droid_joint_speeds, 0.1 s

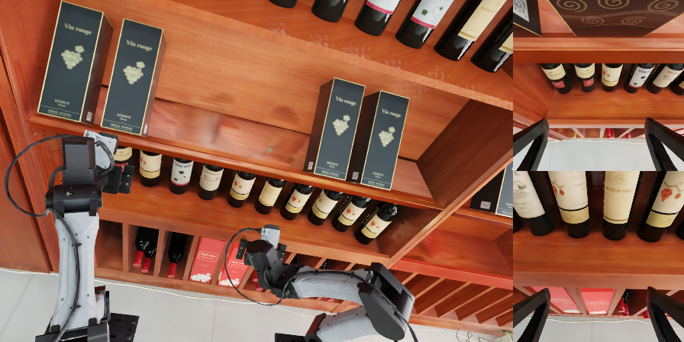R joints 56 77 27 10 47 31, 274 -111 468, 90 3 -44, 4 -100 1, 98. L joints 19 50 65 -48 16 9, 269 342 679, 85 0 -52, 1 -100 1, 98. Camera -303 130 1324, 71 -18 -68, 2 -96 27

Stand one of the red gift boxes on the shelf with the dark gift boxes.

[0.19, 0.77, 0.05, 0.64, 0.19, 0.11, 0.00, 0.00, 0.00, 0.00, 0.00, 0.00, 0.00, 0.00]
